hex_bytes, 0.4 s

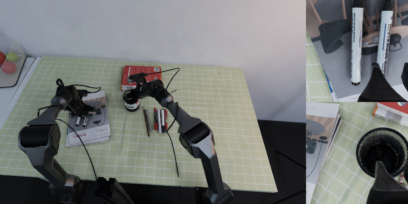R -80 761 548, -42 81 41, 85 20 48, 28. L -344 831 467, 1 100 8, 100 -1 -6, 29. Camera 910, 1 83 55, 100 -2 0

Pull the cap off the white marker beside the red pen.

60C90572B68472B9A4B808007FD813800800800B2D
